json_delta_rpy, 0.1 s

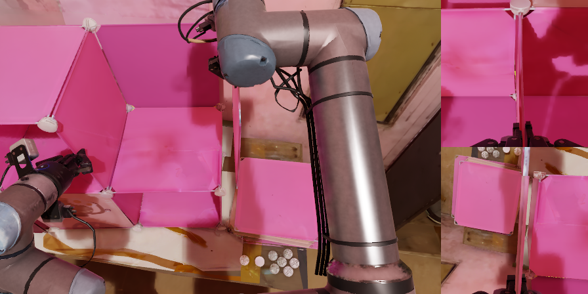R 583 -19 709, 26 -4 -96, -12 99 -7, 6. L 405 370 580, 82 10 -57, -12 99 0, 6. Camera 85 -34 1187, 53 6 -84, 11 -99 0

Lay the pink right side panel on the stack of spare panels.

{"right": {"position": {"x": -0.3, "y": -0.1, "z": 0.0}, "grip": 0.00}, "left": {"grip": 0.00}}
